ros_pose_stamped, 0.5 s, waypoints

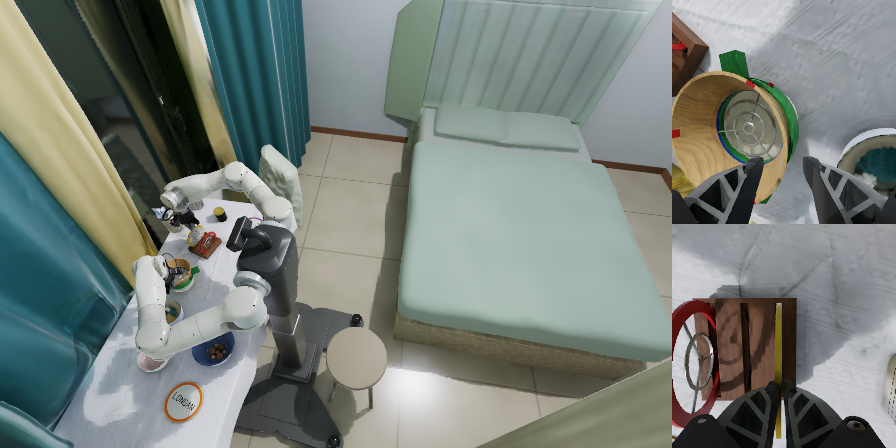R 514 -311 126, 0 0 -100, 96 -28 0, 4. L 462 3 157, 13 -29 -95, -40 86 -31, 29. Camera -374 658 1519, 10 -62 -78, -99 -16 0
right_pose: {position: {x: 0.5137, y: -0.3111, z: 0.1260}, orientation: {x: 0.801, y: 0.599, z: 0.001, w: 0.001}}
right_gripper: {position: 0.0037}
left_pose: {position: {x: 0.4624, y: 0.0027, z: 0.1569}, orientation: {x: -0.215, y: 0.964, z: -0.156, w: 0.032}}
left_gripper: {position: 0.0289}

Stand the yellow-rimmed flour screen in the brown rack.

right_pose: {position: {x: 0.5123, y: -0.3108, z: 0.1176}, orientation: {x: 0.800, y: 0.600, z: 0.000, w: -0.001}}
right_gripper: {position: 0.0000}
left_pose: {position: {x: 0.4626, y: 0.0028, z: 0.1567}, orientation: {x: -0.215, y: 0.964, z: -0.156, w: 0.032}}
left_gripper: {position: 0.0301}
